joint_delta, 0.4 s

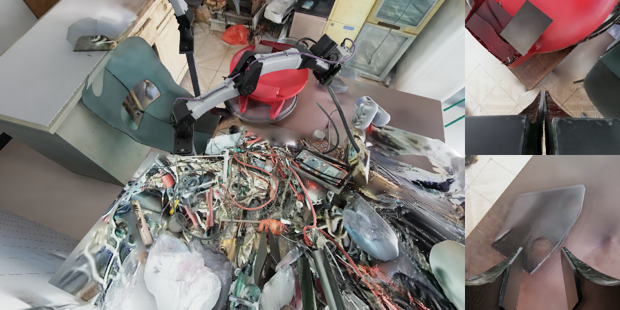R joints 19 163 155 -27 4 4, 666 -86 62, 79 20 -58, 24 -97 -1, 44. L joints -18 67 66 -44 34 40, 265 141 246, 38 -71 -59, -92 -36 -16, 0. Camera 171 -829 810, 3 45 -89, 100 -7 0

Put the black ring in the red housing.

R496490497484490495499
